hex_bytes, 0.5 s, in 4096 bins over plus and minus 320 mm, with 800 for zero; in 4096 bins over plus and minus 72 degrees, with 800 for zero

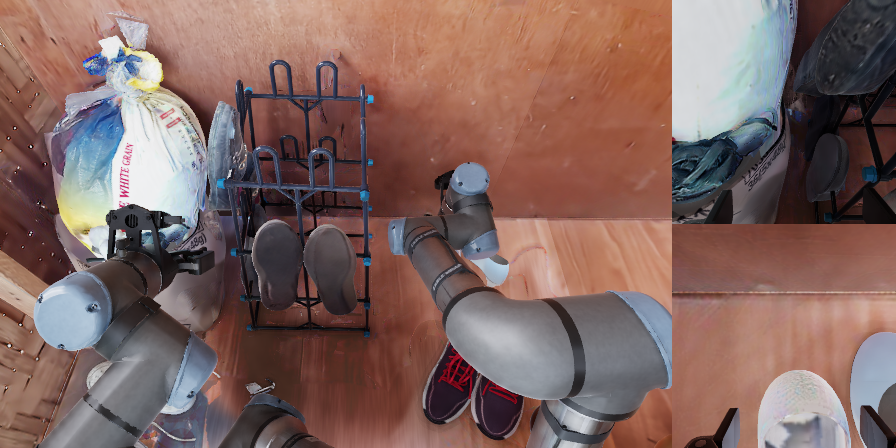R 303 985 646, 7 98 20, 100 -7 -1, 82. L -273 653 387, 1 73 68, 100 0 -2, 88. Camera 1065, 0 83 56, 100 0 0

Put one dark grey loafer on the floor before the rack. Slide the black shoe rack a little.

7FE7FD715800800800104800800800800800800000
